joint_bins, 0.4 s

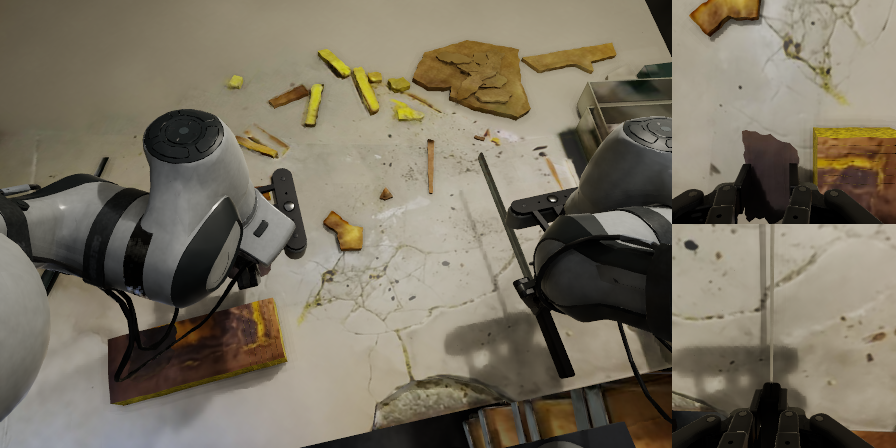R joints -2 -21 -3 -169 -3 135 -5, 265 -332 97, -20 0 -98, 4 -100 0, 17. L joints -6 1 -19 -146 3 149 59, 420 109 107, 3 0 -100, -100 -5 -3, 36. Camera 147 21 772, 43 -8 -90, -19 -98 0

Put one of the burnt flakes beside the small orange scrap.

128 128 128 128 128 128 128 1 102 187 133 214 150 97 100 95
